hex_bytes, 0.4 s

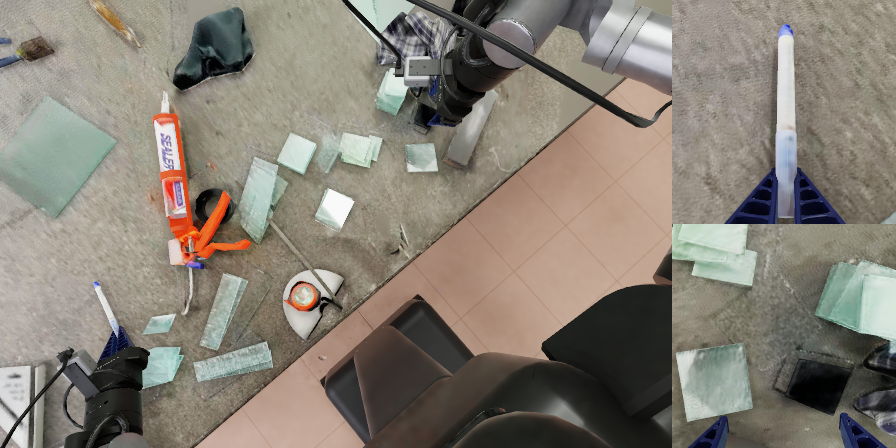R 186 707 333, -27 96 2, 7 0 100, 62. L -453 808 -107, -39 58 72, 88 0 48, 11. Camera 822, 0 99 14, 100 0 0

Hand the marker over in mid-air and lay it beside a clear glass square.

6D19038E975D750A856698007FE80380881080FAEE
